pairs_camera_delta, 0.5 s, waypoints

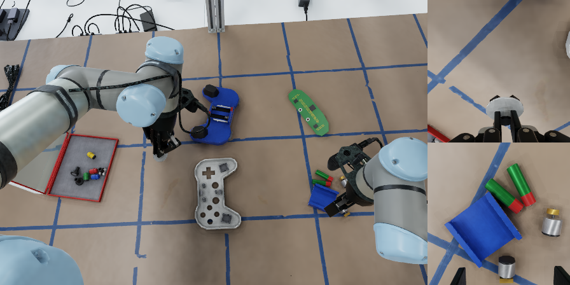R 340 154 763, 6 41 91, 87 -46 15, 87. L -151 25 808, -18 67 72, 74 57 -35, 13. Camera 823, -6 -41 -91

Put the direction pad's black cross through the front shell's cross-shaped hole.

R: position x=+0 y=+0 z=+0 | L: position x=+74 y=+22 z=-23 rotation rx=-1.7 ry=-1.6 rz=+1.4 grip=-13
